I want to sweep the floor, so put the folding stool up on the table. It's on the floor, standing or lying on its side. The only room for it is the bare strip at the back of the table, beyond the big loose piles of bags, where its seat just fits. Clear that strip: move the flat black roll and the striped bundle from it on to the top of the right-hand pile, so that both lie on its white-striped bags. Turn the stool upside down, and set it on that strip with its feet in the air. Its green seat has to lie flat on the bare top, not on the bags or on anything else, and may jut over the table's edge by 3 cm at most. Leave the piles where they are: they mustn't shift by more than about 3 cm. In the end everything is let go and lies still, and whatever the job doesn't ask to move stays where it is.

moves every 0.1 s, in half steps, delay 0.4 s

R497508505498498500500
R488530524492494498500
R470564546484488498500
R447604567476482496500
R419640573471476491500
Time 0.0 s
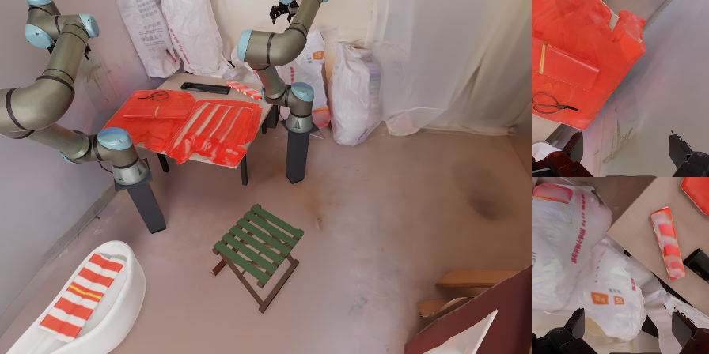C546 R520634672480588544409499458087 L289638565481589541409500457088

R389674570468472486500
R362700553468470480500
R343714528470470478500
R339720501473470475500
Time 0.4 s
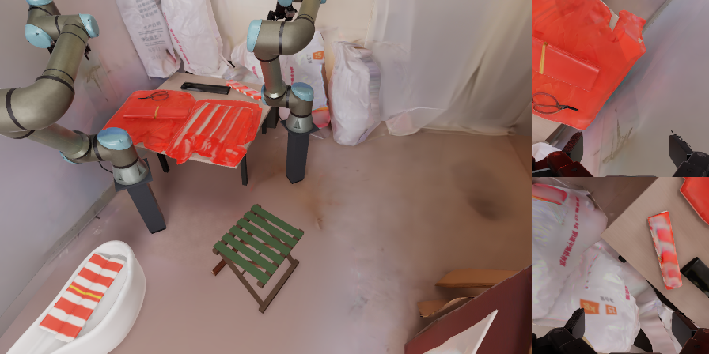C546 R509653683479594528414496448087 L289638565481589541409500457088

R350710474479472474500
R371686457483474475500
R403646452488480481500
R439592463493486488500
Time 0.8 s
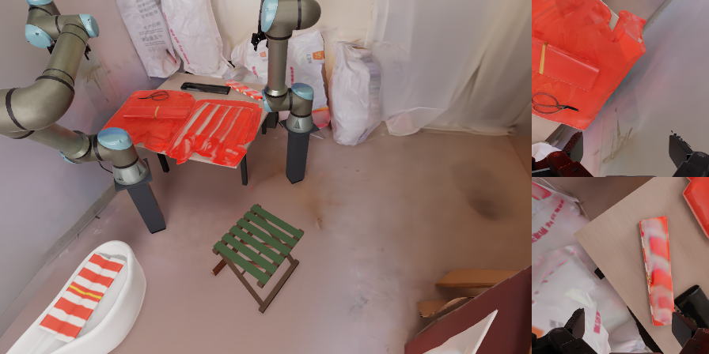C546 R482691687489599507425497434087 L289638565481589541409500457088

R475542484497494495500
R493512494
hold
hold
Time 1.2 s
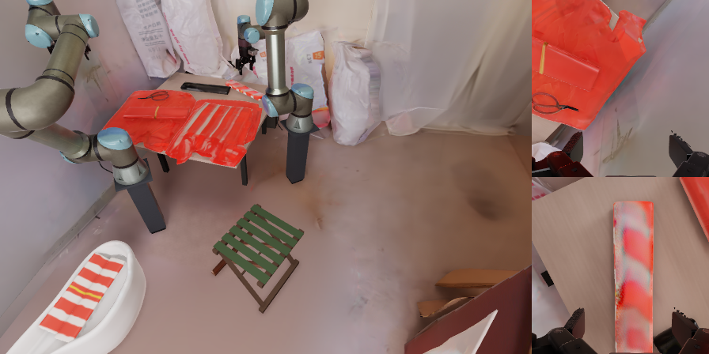C546 R466714681499600500433499426087 L289638565481589541409500457088

hold
R500512500
R500524500
R500534498
R500534498
R500534498
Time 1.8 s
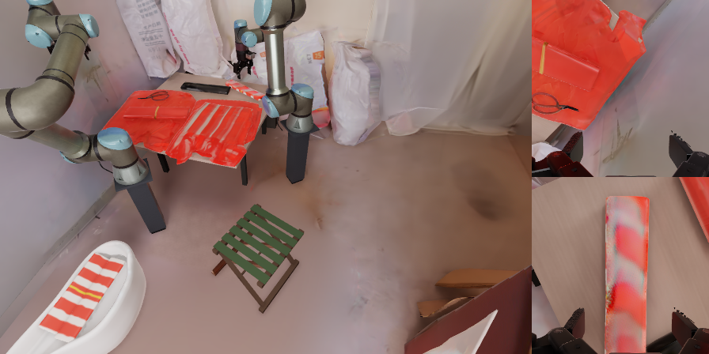C546 R465716680500600499434500425087 L289638565481589541409500457088

R500534498
R500534498
R500524498
R500524498
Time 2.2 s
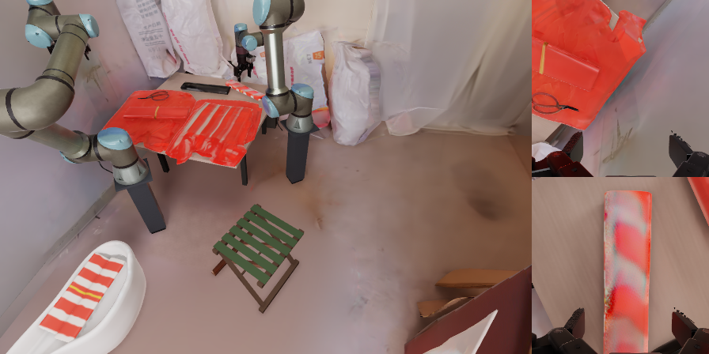C546 R465722680500600499434500425087 L289638565481589541409500457088

R500526498
R500534500
R500534500
R500536500
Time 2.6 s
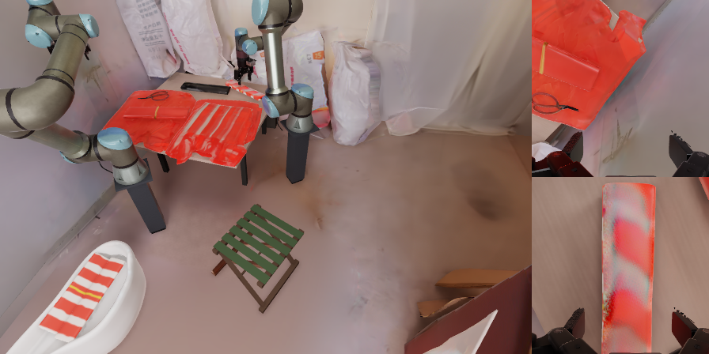C546 R465727680500600500434500425087 L289638565481589541409500457088

R500534498
R500534500
R500524498
R500520500
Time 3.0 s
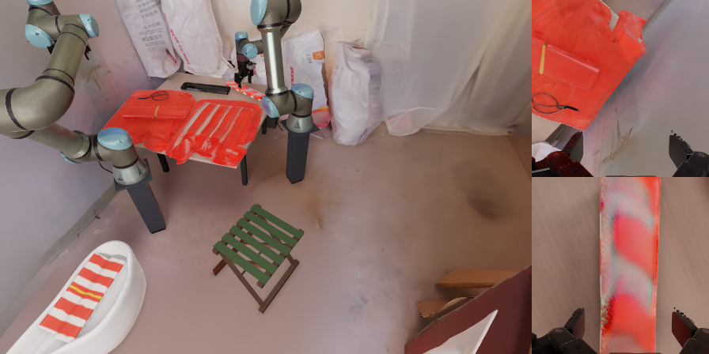C546 R465734679500600499434500425087 L289638565481589541409500457088

R500514500
R500512500
R500506498
R500502500500500500460
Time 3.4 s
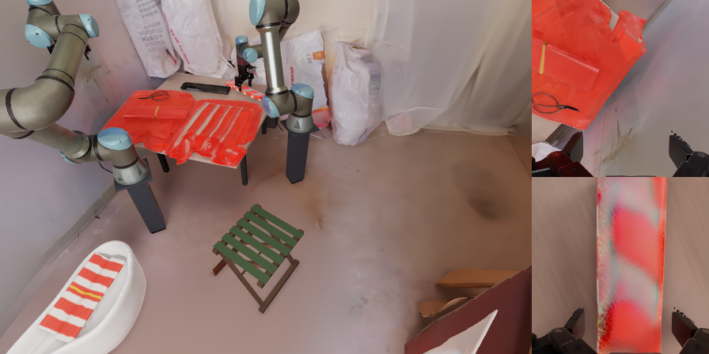C546 R465738679500600499434500425087 L289638565481589541409500457088

R500500500500500500460
R498500500500500500460
R498500500500500500460
R500500500500500500460
